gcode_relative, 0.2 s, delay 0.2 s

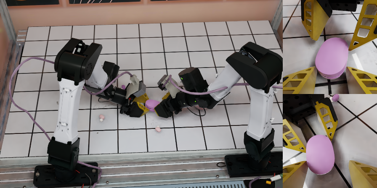R 267 -24 28, 39 68 -62, 82 -56 -11, 61. L 276 32 13, -13 -90 -42, -99 13 1, 37. Camera -672 116 1124, 67 -5 -74, -7 -100 0

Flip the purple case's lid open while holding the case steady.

T1 G91 G1 X3.5 Y-1.2 Z1.0 A0.2 B0.0 C-0.2 S61.7
T2 G91 G1 X0.0 Y0.0 Z0.0 A0.0 B0.0 C0.0 S26.8
